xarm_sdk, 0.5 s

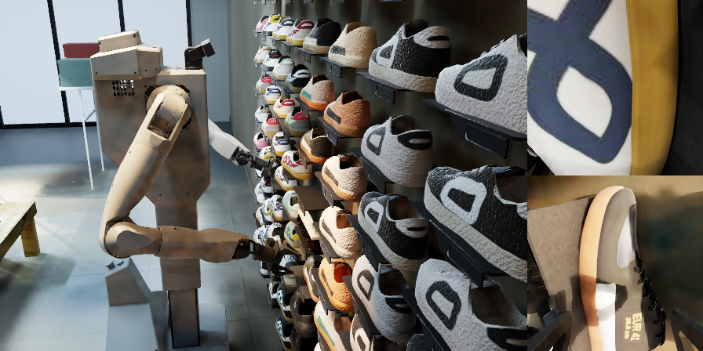R 420 -292 62, 93 -4 -37, 37 -6 93, 77. L 501 366 173, 91 -14 -40, -40 4 -92, 89. Camera 70 -1746 949, 15 93 -34, 99 -16 0
right.set_servo_cartesian([419.9, -291.5, 61.8, 111.8, -2.1, 86.6])
right.set_gripper_position(726)
left.set_servo_cartesian([501.4, 365.8, 173.0, -113.5, -1.3, -98.5])
left.set_gripper_position(840)

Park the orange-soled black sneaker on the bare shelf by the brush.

right.set_servo_cartesian([410.4, -322.6, 61.6, 115.0, -2.3, 85.6])
right.set_gripper_position(740)
left.set_servo_cartesian([492.4, 361.3, 168.4, -120.4, -1.8, -98.3])
left.set_gripper_position(850)
